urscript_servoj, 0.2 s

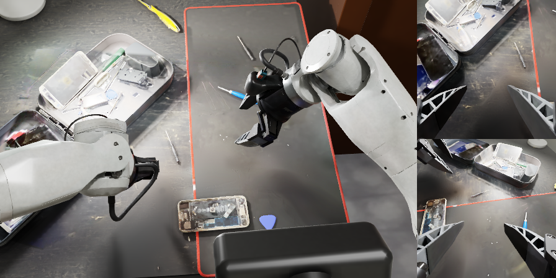R joints -48 -65 53 -82 -13 39 76, 484 -33 95, 10 57 -82, 98 -18 0, 79. L joints -2 -28 26 -119 -134 17 59, 394 212 73, 37 2 -93, 2 -100 -1, 78. Camera -38 73 910, 52 -3 -86, -6 -100 0
servoj([-0.8329, -1.1330, 0.9327, -1.4293, -0.2334, 0.6832, 1.3335]) # right
rq_move(2) # right
servoj([-0.0274, -0.4886, 0.4499, -2.0853, -2.3355, 0.2898, 1.0333]) # left
rq_move(4) # left

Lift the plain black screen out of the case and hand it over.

servoj([-0.8453, -1.1148, 0.9266, -1.4701, -0.2291, 0.6787, 1.3501]) # right
rq_move(0) # right
servoj([-0.0380, -0.4799, 0.4415, -2.0566, -2.3660, 0.2908, 1.0509]) # left
rq_move(0) # left
